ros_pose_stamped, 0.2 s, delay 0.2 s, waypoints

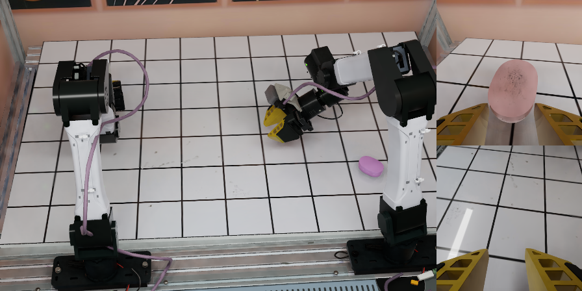R 315 -78 86, -9 82 -57, 99 13 4, 35. L 507 331 69, 95 13 -30, 13 -99 0, 38. Camera -672 116 1124, 67 -5 -74, -7 -100 0
right_pose: {position: {x: 0.3153, y: -0.0777, z: 0.0857}, orientation: {x: -0.578, y: -0.673, z: -0.317, w: 0.337}}
right_gripper: {position: 0.0355}
left_pose: {position: {x: 0.5067, y: 0.3310, z: 0.0687}, orientation: {x: -0.804, y: -0.053, z: -0.591, w: 0.041}}
left_gripper: {position: 0.0375}

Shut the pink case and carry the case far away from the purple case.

right_pose: {position: {x: 0.3157, y: -0.0772, z: 0.0858}, orientation: {x: -0.577, y: -0.673, z: -0.316, w: 0.338}}
right_gripper: {position: 0.0358}
left_pose: {position: {x: 0.4963, y: 0.3378, z: 0.0203}, orientation: {x: -0.837, y: -0.067, z: -0.542, w: 0.044}}
left_gripper: {position: 0.0270}
